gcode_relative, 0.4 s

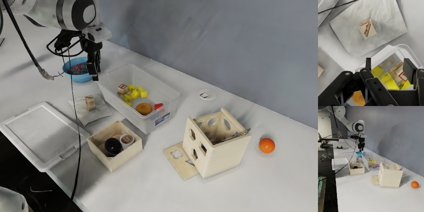R 527 302 159, 1 4 -100, 73 69 3, 52. Camera 89 -397 661, 58 50 -64, 65 -76 -1

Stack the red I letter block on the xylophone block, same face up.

G91 G1 X52.0 Y-12.1 Z-2.7 A2.1 B0.9 C-16.5 S52.5
